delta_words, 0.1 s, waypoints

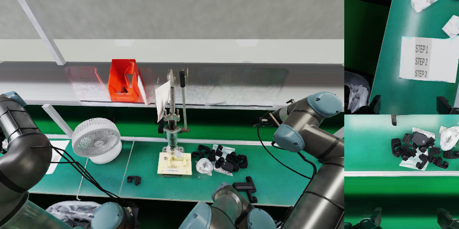R 438 538 455, 1 87 49, -100 -1 5, 88. L -870 644 415, -1 100 0, -15 0 99, 88. Camera 963, -1 71 71, 100 2 0

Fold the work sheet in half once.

L left 12 down 6 near 12 cw 1 tipright 1
